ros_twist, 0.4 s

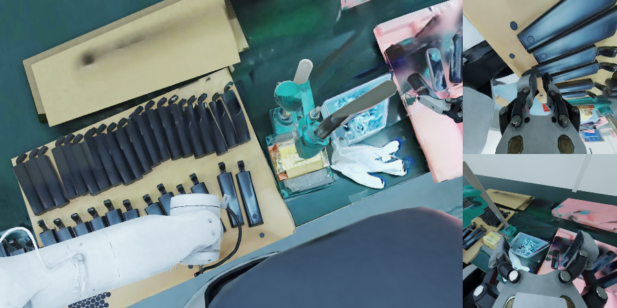R 361 -442 230, 89 37 -25, 38 -92 -1, 120. L 264 56 40, 0 0 -100, 94 -34 0, 8. Camera 191 29 1056, 20 -8 -98, -38 -92 0

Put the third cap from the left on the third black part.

right_twist: {linear: {x: 0.000, y: 0.000, z: 0.000}, angular: {x: 0.00, y: 0.00, z: 0.00}}
right_gripper: {position: 0.120}
left_twist: {linear: {x: -0.001, y: 0.000, z: -0.010}, angular: {x: 0.00, y: 0.00, z: 0.01}}
left_gripper: {position: 0.002}
